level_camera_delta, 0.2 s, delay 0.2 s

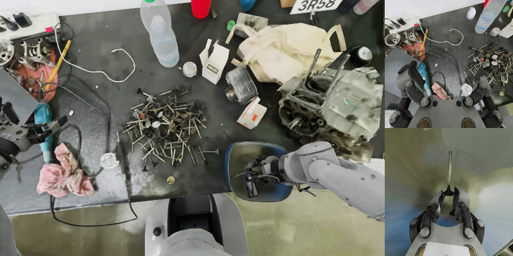R 202 708 -30, -42 90 -10, -30 -3 95, 23. L -394 491 128, 12 58 80, 99 2 -16, 121. Camera 755, -1 99 17, 100 1 0

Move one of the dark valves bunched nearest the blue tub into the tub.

R498519499499500500512
